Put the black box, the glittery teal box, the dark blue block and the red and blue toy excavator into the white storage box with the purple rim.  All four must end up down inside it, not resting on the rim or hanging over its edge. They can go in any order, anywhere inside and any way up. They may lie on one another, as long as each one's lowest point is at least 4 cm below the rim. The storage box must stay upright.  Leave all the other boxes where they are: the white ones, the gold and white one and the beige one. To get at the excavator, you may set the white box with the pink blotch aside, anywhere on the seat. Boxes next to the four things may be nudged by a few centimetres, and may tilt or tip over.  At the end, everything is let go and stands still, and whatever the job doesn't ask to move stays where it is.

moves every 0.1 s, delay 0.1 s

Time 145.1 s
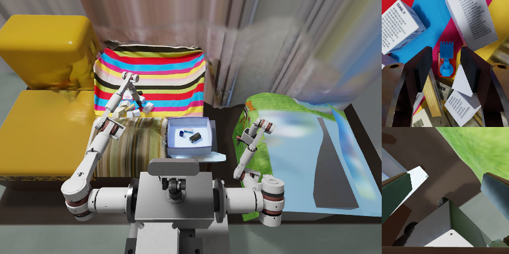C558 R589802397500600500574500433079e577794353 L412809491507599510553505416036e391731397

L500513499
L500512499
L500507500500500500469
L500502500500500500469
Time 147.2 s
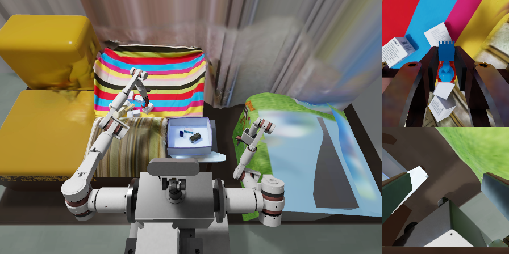C558 R589802397500600500574500433079e577794353 L432797486506599510554506416019e399731397

L559500479
L558500478500499500490
L554501474
L552501469
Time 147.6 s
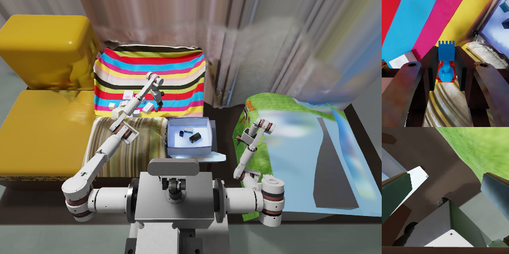C558 R589802397500600500574500433079e577794353 L457797476506599510556505417019e410738394

L547504463
L544505459500500500490
L538507453
L532508449500500499490e500529489
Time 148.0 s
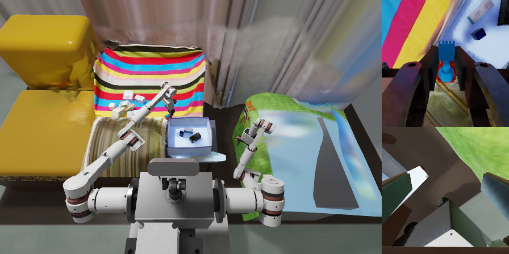C558 R589802397500600500574500433079e577794353 L476798459506599511556506417019e416749389

L528516449500499499490e496528489
L525521450
L519531461
L516540471
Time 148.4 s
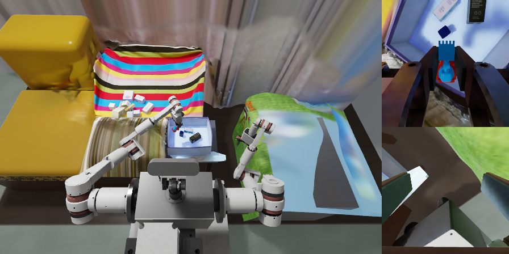C558 R589802397500600500574500433079e577794353 L486807439506599511557505418019e417762383

L508546485
L503550495e495518489
L501547498
L500541500
